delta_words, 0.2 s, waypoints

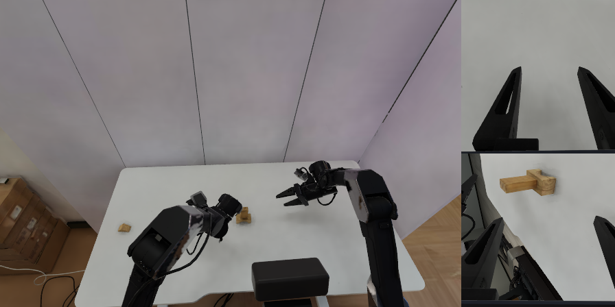R 209 789 506, -85 52 1, 52 85 12, 83. L -101 778 426, -35 74 58, 84 -3 54, 53. Camera 892, 0 72 69, 100 0 0

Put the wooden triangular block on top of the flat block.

R right 0 tipaway 0 open 1 L left 31 down 5 away 2 ccw 6 open 1
